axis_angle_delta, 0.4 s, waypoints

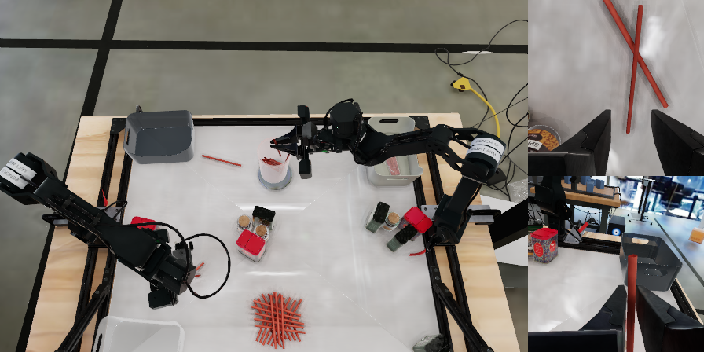R 187 -11 186, 3 98 -18, 99 0 17, 5. L -115 262 68, -1 0 -100, -97 -24 1, 25. Camera -305 13 1049, 42 0 -91, 0 -100 -1

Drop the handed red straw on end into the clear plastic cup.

right position: 0.2 -0.1 -0.5; rotation: -0.01 1.00 -0.09 2.8; gripper: 0.0
left position: -0.9 0.8 -0.1; rotation: 0.32 -0.29 -0.90 2.8; gripper: 2.6
